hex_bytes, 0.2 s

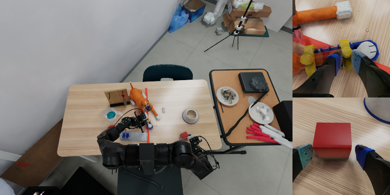R 265 1250 314, -35 48 80, 92 0 40, 61. L -14 1228 428, 67 69 27, 38 0 -93, 13. Camera 1276, -1 89 46, 100 1 0

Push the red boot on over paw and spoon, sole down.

80D7F784F8008008005B0800800800800800800FFF
